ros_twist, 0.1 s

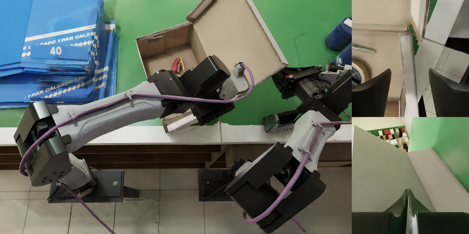R 300 -316 189, 91 29 -31, -30 -9 -95, 0. L 200 -142 133, 21 -56 -80, -93 -36 0, 55. Camera -50 -43 796, 32 0 -95, -1 -100 0

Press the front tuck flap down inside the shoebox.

right_twist: {linear: {x: -0.001, y: 0.007, z: 0.007}, angular: {x: -0.02, y: -0.02, z: -0.02}}
right_gripper: {position: 0.000}
left_twist: {linear: {x: 0.000, y: 0.000, z: 0.000}, angular: {x: 0.00, y: 0.00, z: 0.00}}
left_gripper: {position: 0.055}
